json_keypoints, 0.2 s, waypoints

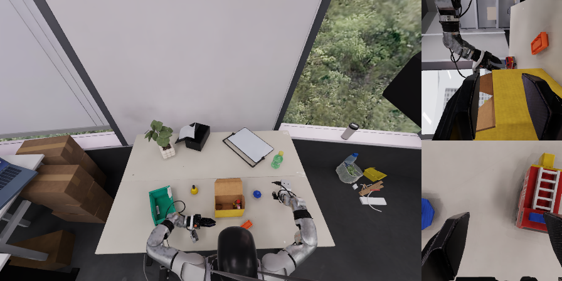R 374 -301 74, 52 -12 -85, -17 -98 3, 67. L 203 73 111, 0 -100 -2, -1 2 -100, 38. Camera -57 70 1039, 65 3 -76, 3 -100 -1
{"right": {"points": [311.5, -287.1, 175.7, 381.4, -258.0, 72.9, 366.4, -344.0, 75.4]}, "left": {"points": [203.0, 193.2, 113.2, 202.7, 73.6, 82.6, 203.1, 72.7, 140.2]}}

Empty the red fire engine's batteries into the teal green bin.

{"right": {"points": [306.7, -295.5, 180.2, 383.5, -269.4, 81.5, 363.3, -354.8, 82.2]}, "left": {"points": [202.9, 193.1, 113.3, 202.7, 73.5, 83.1, 203.0, 72.7, 139.9]}}
